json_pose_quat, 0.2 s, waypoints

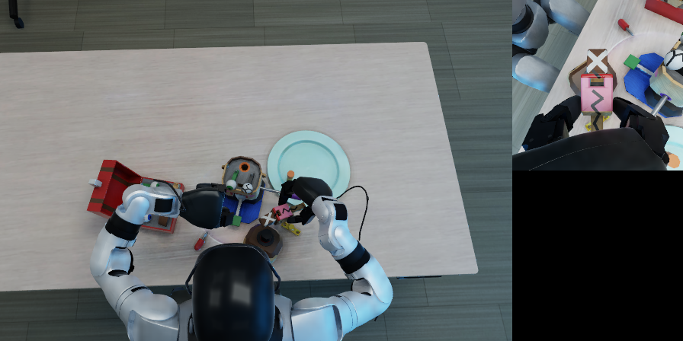R 250 -115 155, -34 49 -81, 90 42 -12, 33, tips -10 62 131, -11 102 129, -47 40 57. L 257 53 192, 42 -21 -88, -47 -88 -2, 30, tips 3 64 123, 3 103 129, 45 46 56. Camera 28 -32 1064, 34 -1 -94, -1 -100 1
{"right": {"position": [0.250, -0.115, 0.155], "rotation": [0.290, -0.526, -0.791, -0.114], "gripper": 0.033, "thumb": [-0.010, 0.062, 0.131], "index": [-0.011, 0.102, 0.129], "middle": [-0.047, 0.040, 0.057]}, "left": {"position": [0.257, 0.053, 0.192], "rotation": [0.052, 0.941, -0.236, 0.239], "gripper": 0.030, "thumb": [0.003, 0.064, 0.123], "index": [0.003, 0.103, 0.129], "middle": [0.045, 0.046, 0.056]}}

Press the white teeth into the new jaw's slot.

{"right": {"position": [0.264, -0.143, 0.154], "rotation": [0.261, -0.577, -0.764, -0.122], "gripper": 0.000}, "left": {"position": [0.265, 0.077, 0.183], "rotation": [0.040, 0.933, -0.218, 0.283], "gripper": 0.000}}
